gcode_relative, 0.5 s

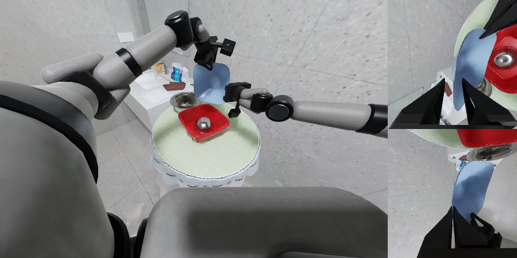R 568 -100 238, 97 19 -18, -19 98 0, 1. L 633 -24 313, 49 -41 -77, -71 34 -62, 36. Base. Camera 65 60 482, 70 -1 -71, -1 -100 0

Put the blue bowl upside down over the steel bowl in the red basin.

T1 G91 G1 X0.0 Y0.0 Z0.0 A0.0 B0.0 C0.0 S0.0
T2 G91 G1 X6.1 Y-5.3 Z-8.1 A-0.5 B-0.2 C-0.1 S0.0
